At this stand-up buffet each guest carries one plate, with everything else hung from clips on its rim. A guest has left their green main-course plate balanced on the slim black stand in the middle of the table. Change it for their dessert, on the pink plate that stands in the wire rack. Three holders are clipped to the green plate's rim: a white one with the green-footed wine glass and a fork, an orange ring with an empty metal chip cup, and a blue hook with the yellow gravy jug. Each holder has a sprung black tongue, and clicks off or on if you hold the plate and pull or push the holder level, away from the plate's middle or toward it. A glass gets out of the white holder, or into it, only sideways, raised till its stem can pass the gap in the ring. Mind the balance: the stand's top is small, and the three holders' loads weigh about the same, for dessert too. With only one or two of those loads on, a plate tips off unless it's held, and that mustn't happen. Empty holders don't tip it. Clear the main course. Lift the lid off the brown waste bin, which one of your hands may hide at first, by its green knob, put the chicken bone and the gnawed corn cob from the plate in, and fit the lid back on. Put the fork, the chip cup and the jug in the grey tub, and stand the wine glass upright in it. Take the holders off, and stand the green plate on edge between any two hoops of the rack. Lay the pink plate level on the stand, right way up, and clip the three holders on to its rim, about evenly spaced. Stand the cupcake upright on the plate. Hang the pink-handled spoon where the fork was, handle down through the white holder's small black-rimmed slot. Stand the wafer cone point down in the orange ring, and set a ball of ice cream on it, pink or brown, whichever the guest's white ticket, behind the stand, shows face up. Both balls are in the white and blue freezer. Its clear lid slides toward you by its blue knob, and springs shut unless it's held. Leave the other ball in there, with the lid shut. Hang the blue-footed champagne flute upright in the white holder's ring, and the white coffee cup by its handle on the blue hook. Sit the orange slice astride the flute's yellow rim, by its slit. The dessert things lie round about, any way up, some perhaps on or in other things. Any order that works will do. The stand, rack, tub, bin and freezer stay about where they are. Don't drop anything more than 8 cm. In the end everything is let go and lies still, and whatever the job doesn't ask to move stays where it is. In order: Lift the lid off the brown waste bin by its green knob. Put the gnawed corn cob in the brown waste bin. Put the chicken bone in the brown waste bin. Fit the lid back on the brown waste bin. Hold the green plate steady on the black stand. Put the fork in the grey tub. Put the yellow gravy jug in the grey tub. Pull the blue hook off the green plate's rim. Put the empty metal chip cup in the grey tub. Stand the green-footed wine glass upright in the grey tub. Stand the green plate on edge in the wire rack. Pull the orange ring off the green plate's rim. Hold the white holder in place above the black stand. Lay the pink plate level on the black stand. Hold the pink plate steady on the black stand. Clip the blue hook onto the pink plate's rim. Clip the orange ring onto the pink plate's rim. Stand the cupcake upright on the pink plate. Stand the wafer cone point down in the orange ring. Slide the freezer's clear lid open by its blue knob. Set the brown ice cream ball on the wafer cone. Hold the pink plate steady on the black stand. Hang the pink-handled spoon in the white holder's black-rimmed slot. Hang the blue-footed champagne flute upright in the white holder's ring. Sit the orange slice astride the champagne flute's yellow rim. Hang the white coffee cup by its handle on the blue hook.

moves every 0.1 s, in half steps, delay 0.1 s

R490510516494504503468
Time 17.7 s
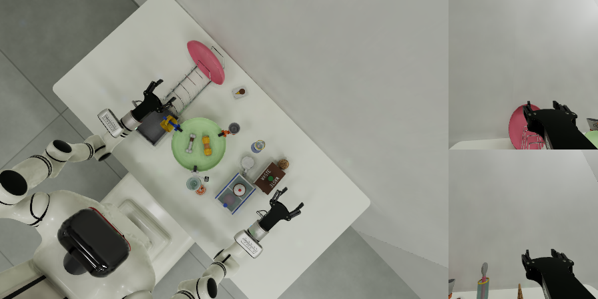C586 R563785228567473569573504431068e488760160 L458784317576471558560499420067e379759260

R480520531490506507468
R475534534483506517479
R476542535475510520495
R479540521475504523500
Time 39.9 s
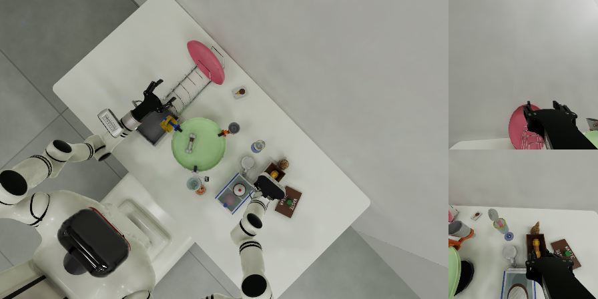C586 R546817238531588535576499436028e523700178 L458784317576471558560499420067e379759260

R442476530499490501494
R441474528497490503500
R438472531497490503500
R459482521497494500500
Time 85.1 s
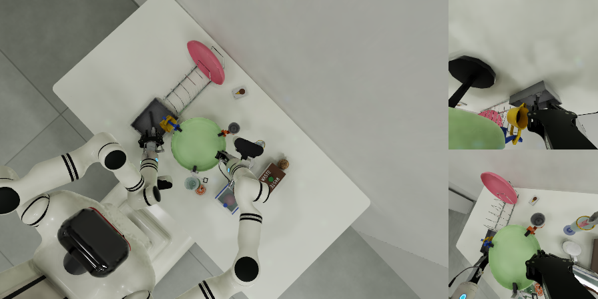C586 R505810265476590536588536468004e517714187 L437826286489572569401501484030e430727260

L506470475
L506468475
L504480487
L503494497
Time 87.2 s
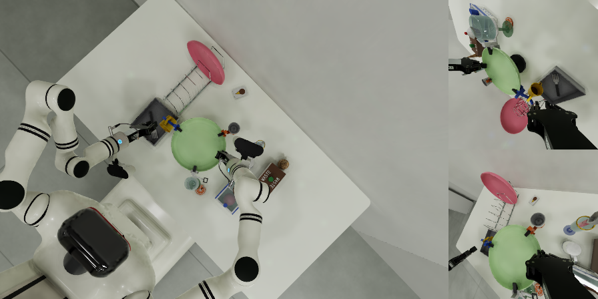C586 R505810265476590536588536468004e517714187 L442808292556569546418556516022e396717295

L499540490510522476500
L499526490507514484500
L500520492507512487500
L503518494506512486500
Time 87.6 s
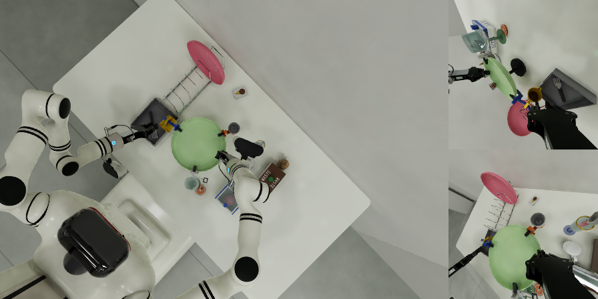C586 R505810265476590536588536468004e517714187 L442814291571556542431566530022e388729292

L500520494506510489500
L501516493504510490500
L501512493503508492500
L500512494503508492500
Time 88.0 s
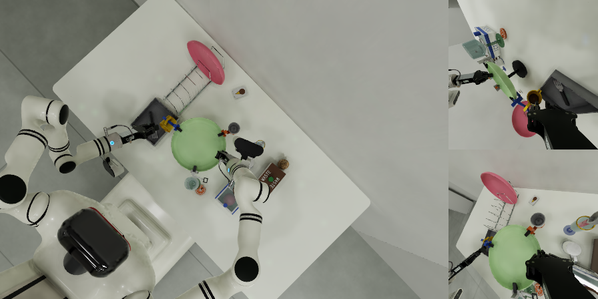C586 R505810265476590536588536468004e517714187 L443817291579548539439570537022e385735289

L501514493503508492500
L500516494504508493500
L500510494501506496500
L499504493
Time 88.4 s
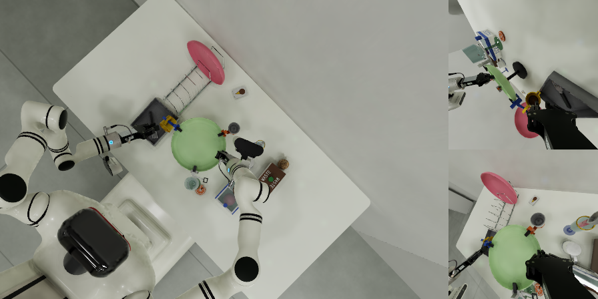C586 R505810265476590536588536468004e517714187 L443820291583542537445572542022e383739286

L500500494
hold
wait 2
L511504503500498500500
L523508508497498500500
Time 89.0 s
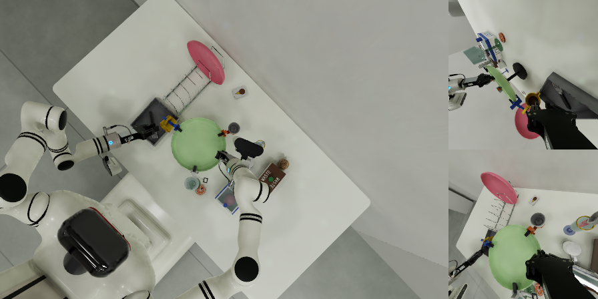C586 R505810265476590536588536468004e517714187 L443820290583542536445572542022e383740286

L528510511
L527510513
L518508507
L513504504
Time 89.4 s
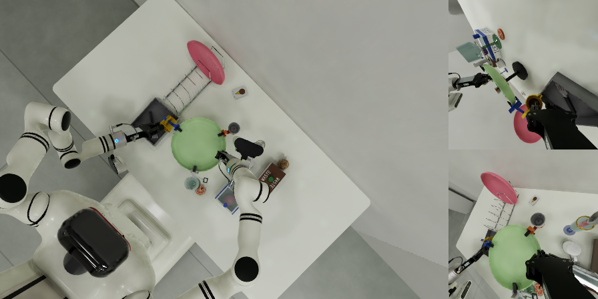C586 R505810265476590536588536468004e517714187 L447822292583543536445573541022e385740285

L508504503500500500486
L510502504500500500486
L507500504500498500483
L506500503500498500491
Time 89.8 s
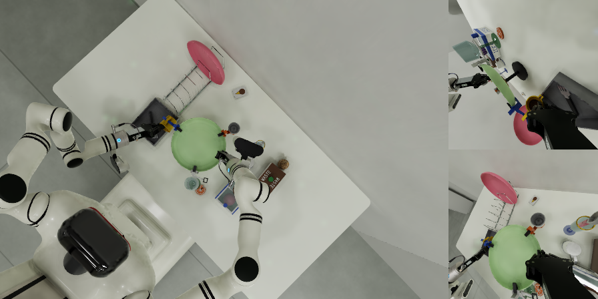C586 R505810265476590536588536468004e517714187 L449823293583543536445572541007e386740285

hold
hold
hold
L501492501
L500488500
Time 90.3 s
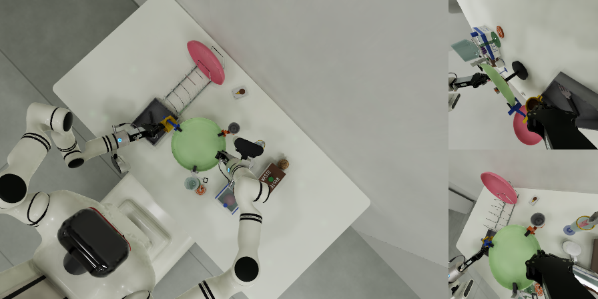C586 R505810265476590536588536468004e517714187 L449823292583543536444572541005e386740285

L494486508
L490488516
L480486520
L475484523
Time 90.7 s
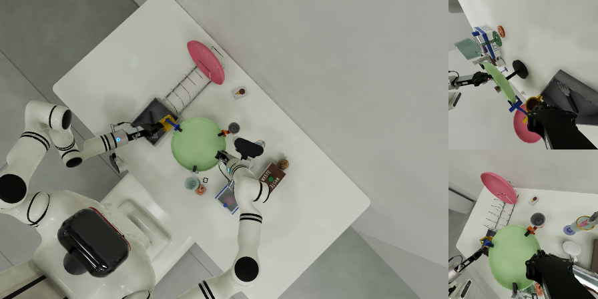C586 R505810265476590536588536468004e517714187 L447821294583543536444573540005e385738287

L480488520
L484490516
L484490513
L483490514
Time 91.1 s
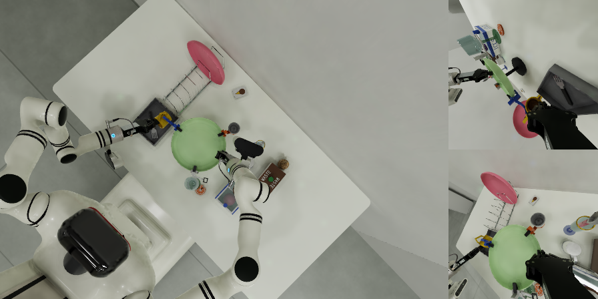C586 R505810265476590536588536468004e517714187 L444819297583543536444572541005e384736289

L486490511
L490490510
L489492511
L489490511
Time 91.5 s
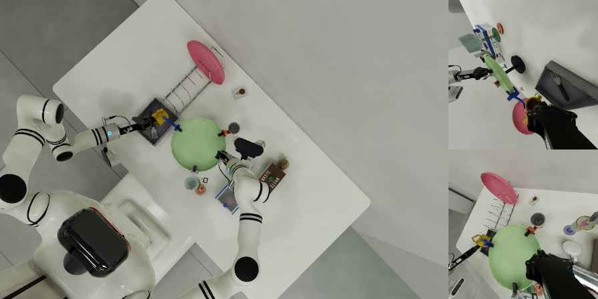C586 R505810265476590536588536468004e517714187 L442817298583543536444572541005e382734290

L492492508
L494496506
L497496503
L497498503
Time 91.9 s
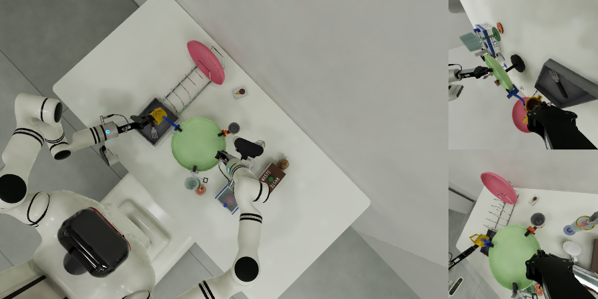C586 R505810265476590536588536468004e517714187 L440816300583543536444572541005e382733291

L499498504
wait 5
L492498497494498506496
L484498496490496510496
L476496493483494520496
L467496493477490525496
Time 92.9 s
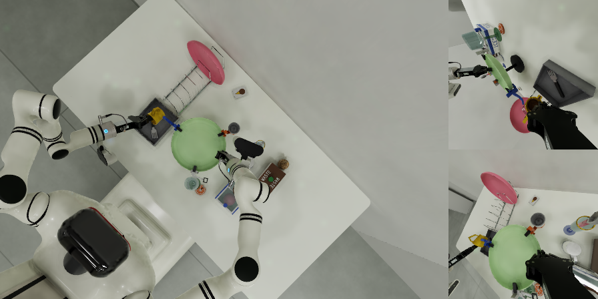C586 R505810265476590536588536468004e517714187 L438816299579550536440572535005e382729293

L466492494476490527496
L463492494476488527496
L465492493476488527496
L465492490473490527496
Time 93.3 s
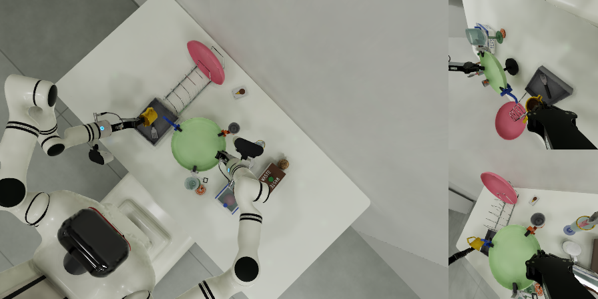C586 R505810265476590536588536468004e517714187 L429815296563572530423562515005e387711298

L465492490475490528496
L465492493476490527496
L465492490476490527496
L462492490476490527496
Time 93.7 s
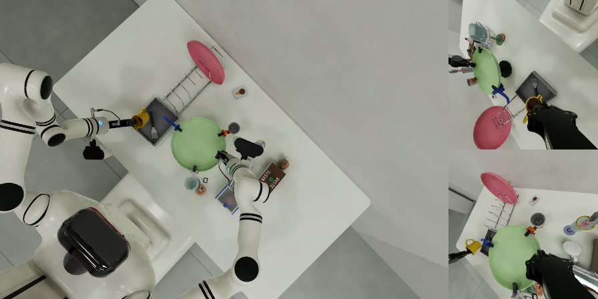C586 R505810265476590536588536468004e517714187 L423814294548586520413549499005e392695298

L467492487476490527496
L467492487476492527496
L482492484475490525496
L491492480475488523496
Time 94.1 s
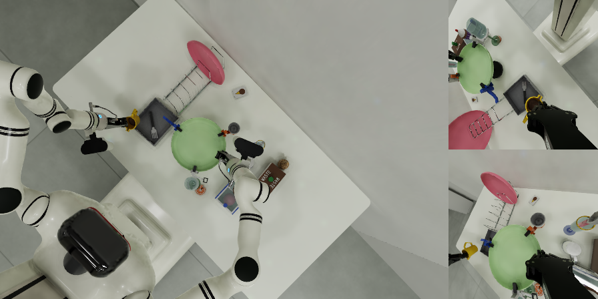C586 R505810265476590536588536468004e517714187 L415813291529596506406529484005e393682296

L508492472475488520496
L516494465472486520496
L528496458470484518496
L532498453470480518496
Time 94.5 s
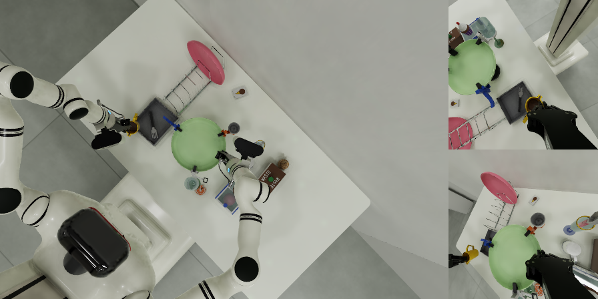C586 R505810265476590536588536468004e517714187 L418812286515598490405511470005e391679295

L538500448470482516496
L541500448469482514496
L542504472472486506496
L545506494476488496496
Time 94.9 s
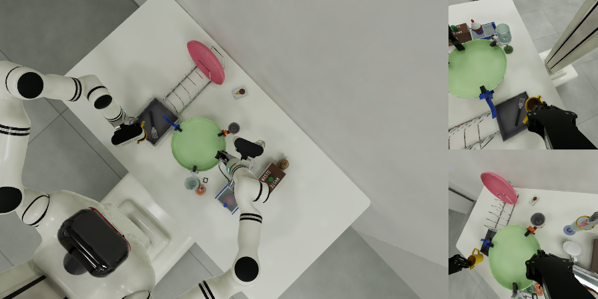C586 R505810265476590536588536468004e517714187 L428812278508595469410494457005e392688297

L541510521482490484496
L542512537484494476496
L527510530489494480496
L525508525489496480496
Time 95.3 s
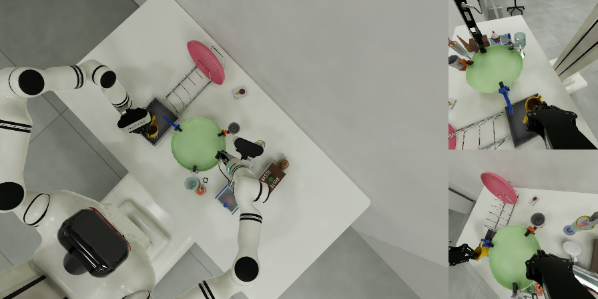C586 R505810265476590536588536468004e517714187 L435813285521590462412501453005e387699299

L534508531489498477496
L528522528491494483496
L518532507492498489496
L508542492493500496496
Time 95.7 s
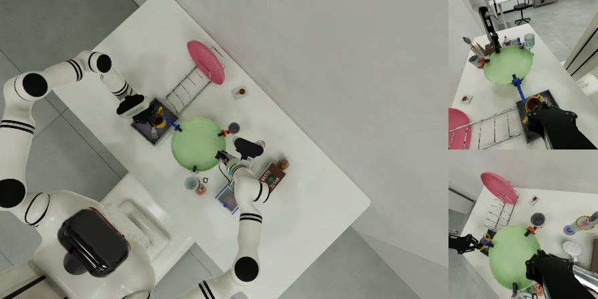C586 R505810265476590536588536468004e517714187 L441817293534584459413511451004e385712298

L506548489
L503540483
L503530486
L503518489
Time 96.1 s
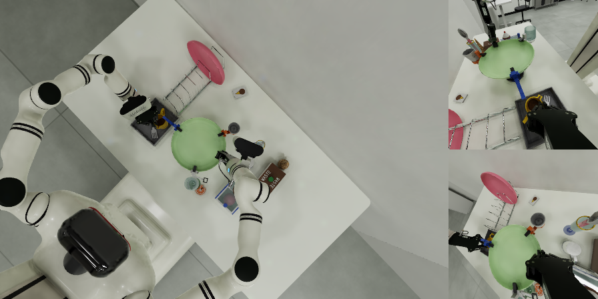C586 R505810265476590536588536468004e517714187 L441826293534584458414510450004e388721296

L503510489
L501504490497502497514
L503500492499502499511
L503500492497500500508
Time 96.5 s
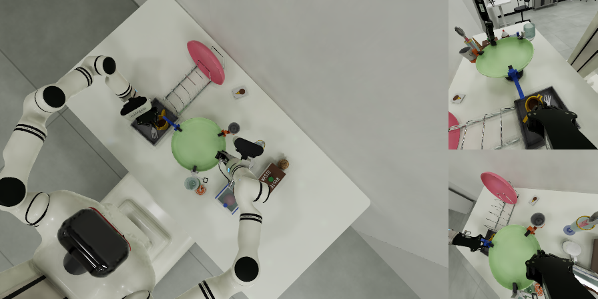C586 R505810265476590536588536468004e517714187 L441827292535584458414511450010e389723294

L503498494
L503500494
L504498493
L497486503
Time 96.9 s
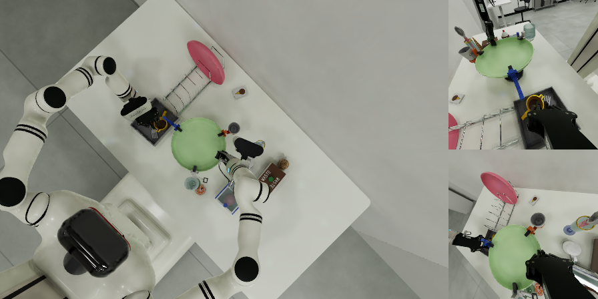C586 R505810265476590536588536468004e517714187 L441827292535583457414510450014e389723295

L490472513
L486464523
L484464524
L489480514
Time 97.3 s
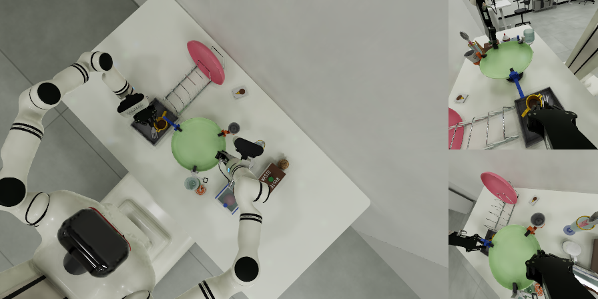C586 R505810265476590536588536468004e517714187 L439822294535583456414510451014e387720296

L496494507
hold
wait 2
L501484501501496501510
L504468501500490503510
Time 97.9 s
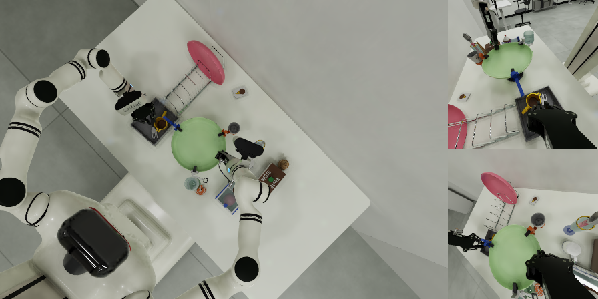C586 R505810265476590536588536468004e517714187 L439820294535583457414510450016e385717297

L506438506500482506507
L507416507500476508500
L528424506501476507500
L545446503503474508500
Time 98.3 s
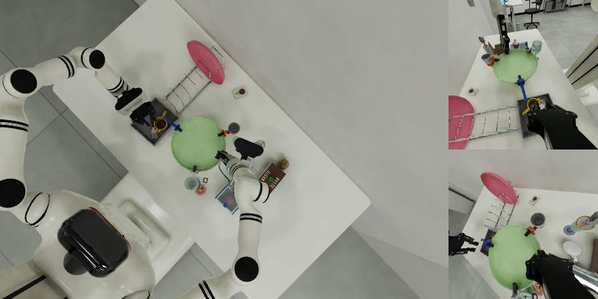C586 R505810265476590536588536468004e517714187 L442805294537585461423504436024e381702300

L554468491501480507500
L549482493501486504500
L541492493500488506500
L533496490499492504500
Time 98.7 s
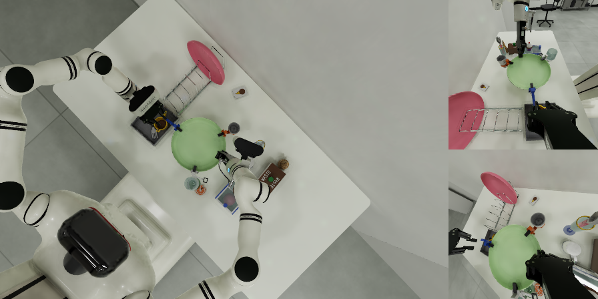C586 R505810265476590536588536468004e517714187 L451801293538586466432501426024e384695300

L525496491500496503500
L518496496500496503500
L516494496501496501500
L513496496500496500500
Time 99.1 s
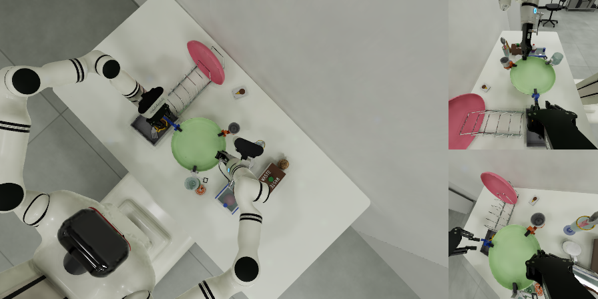C586 R505810265476590536588536468004e517714187 L456800291538587468435499424024e389694299

L511494497499496501500
L511494500500494503500
L514494497
L510496496
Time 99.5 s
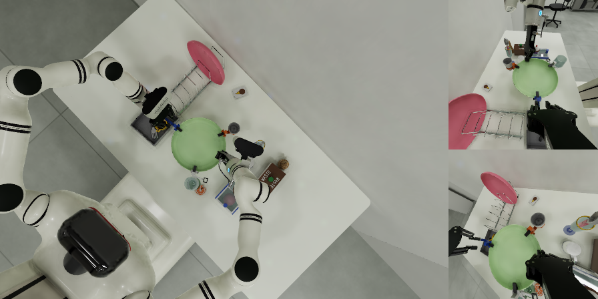C586 R505810265476590536588536468004e517714187 L459798291538587469438499421024e390692299

L504500499
hold
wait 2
L504512496
L511522492
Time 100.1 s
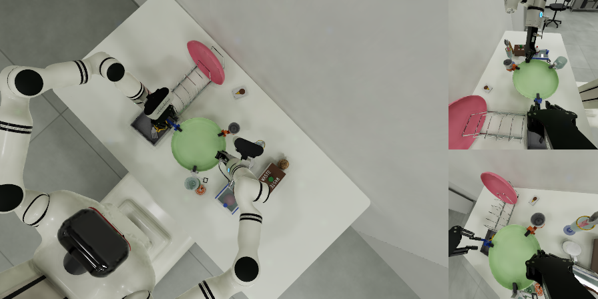C586 R505810265476590536588536468004e517714187 L460798290538587469438499422024e391693298

L513526490
L511528492
L507520496
L503512497
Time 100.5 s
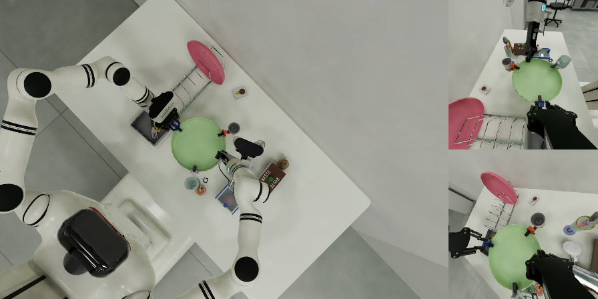C586 R505810265476590536588536468004e517714187 L462803288537587469438498422024e394696298

L501506499500500503489
L503506497499500501489
L503504497500500500479
L500502500500500500485
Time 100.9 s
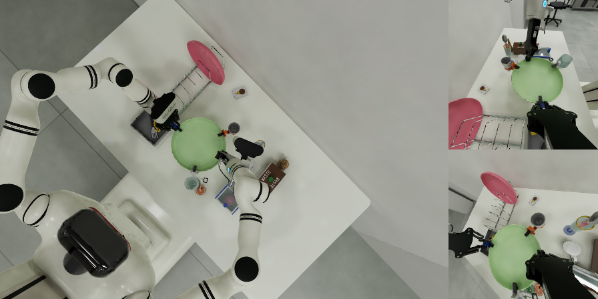C586 R505810265476590536588536468004e517714187 L463804288537588469438498422011e395697298

L500500500500500500490
L500500500500500500490
L500500500500500500490
L494500503
L490500507
L479500516
L472500523
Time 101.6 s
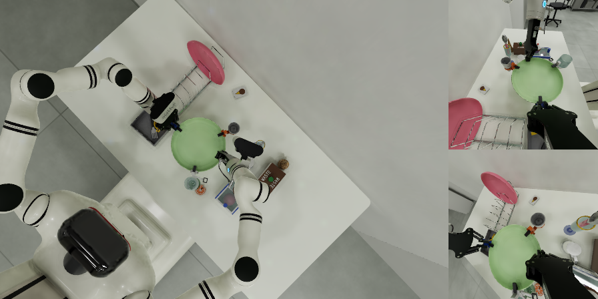C586 R504810265476590536588536468004e517714187 L462804288537587468438498422011e394697298

L479502521
L483498517
L484492513
L484492516
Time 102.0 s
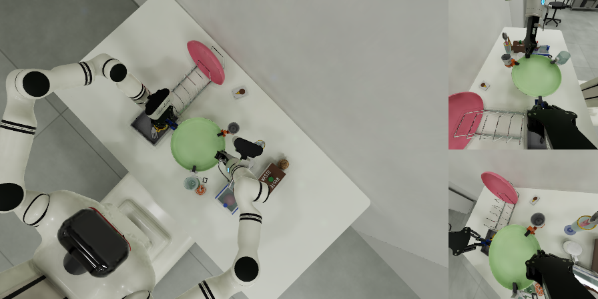C586 R504810265476590536588536468004e517714187 L458804292537588468438498422011e392697299

L490494510
L490488510
L487478513
L490484510
